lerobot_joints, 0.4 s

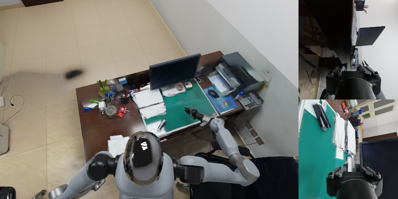R joints -59 19 1 91 -23 34 -7, 527 -304 171, 63 66 -40, 40 17 90, 22. L joints 112 -46 -3 -75 -103 3 72, 160 211 3, 76 -65 0, 0 0 100, 27. Camera -110 -22 1357, 52 2 -86, 5 -100 0
{"right_j1.pos": -58.5, "right_j2.pos": 18.6, "right_j3.pos": 0.9, "right_j4.pos": 91.1, "right_j5.pos": -23.1, "right_j6.pos": 33.6, "right_j7.pos": -6.6, "right_grip.pos": 21, "left_j1.pos": 112.1, "left_j2.pos": -46.3, "left_j3.pos": -2.9, "left_j4.pos": -75.2, "left_j5.pos": -102.8, "left_j6.pos": 3.3, "left_j7.pos": 72.0, "left_grip.pos": 27}

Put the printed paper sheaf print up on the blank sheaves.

{"right_j1.pos": -57.3, "right_j2.pos": 17.9, "right_j3.pos": -1.0, "right_j4.pos": 91.1, "right_j5.pos": -22.8, "right_j6.pos": 33.3, "right_j7.pos": -5.8, "right_grip.pos": 22, "left_j1.pos": 112.3, "left_j2.pos": -47.0, "left_j3.pos": -4.3, "left_j4.pos": -75.2, "left_j5.pos": -101.8, "left_j6.pos": 4.3, "left_j7.pos": 71.8, "left_grip.pos": 0}
